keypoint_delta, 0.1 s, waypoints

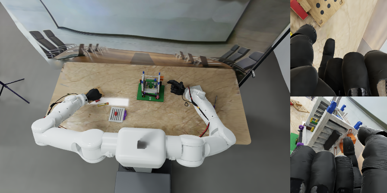R 165 1080 698, -60 -42 68, 36 -90 -25, 19, tips 11 -131 185, 12 -160 186, -3 -130 114, 11 -124 105, 25 -126 96. L -396 1209 646, -13 95 30, 75 -11 66, 26, tips -16 140 200, -14 163 188, -25 138 99, -4 131 97, 12 130 94. Camera 1308, -1 88 47, 100 1 0

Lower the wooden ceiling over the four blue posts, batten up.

R497496481507506510519500516t501499500i500500500l500500500 L490533513488494515475489516t500500500i501499499
